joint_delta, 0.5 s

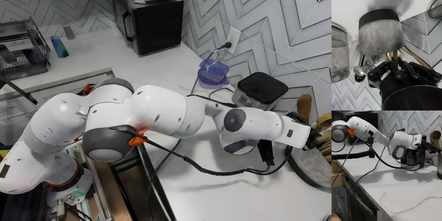R joints -33 45 5 -79 0 196 7, 817 -447 187, 84 -42 -33, 49 85 17, 16. Camera 229 -419 651, 35 55 -76, 84 -54 0

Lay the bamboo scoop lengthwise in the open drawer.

R484453511456490494504484
